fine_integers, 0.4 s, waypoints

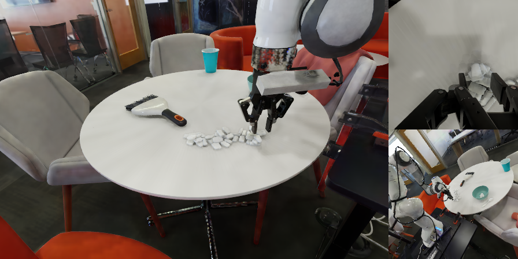R 383 176 57, 0 -1 -100, 65 76 0, 37. Camera 184 625 371, 60 -58 -55, -73 -68 -7
38309,17566,5657,10799,29477,-74,3665

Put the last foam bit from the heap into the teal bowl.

38505,17943,2727,11326,29265,-89,3557
